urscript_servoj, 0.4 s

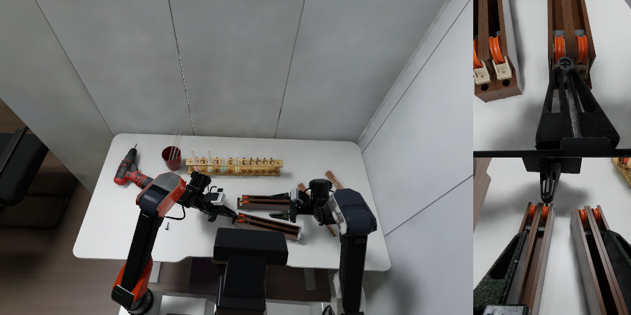R joints 6 122 -41 -39 74 -46, 329 -109 113, 4 97 -24, 100 -4 1, 64. L joints -23 132 -57 -16 -64 61, 309 38 50, -15 -92 -37, -99 16 0, 4. Camera -92 4 1042, 56 3 -83, 8 -100 1
servoj([0.0982, 2.1304, -0.7228, -0.6887, 1.2900, -0.7961]) # right
rq_move(82) # right
servoj([-0.3949, 2.3086, -0.9956, -0.2708, -1.1216, 1.0728]) # left
rq_move(245) # left

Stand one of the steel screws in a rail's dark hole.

rq_move(80) # right
servoj([-0.3945, 2.3087, -0.9968, -0.2794, -1.1122, 1.0730]) # left
rq_move(255) # left
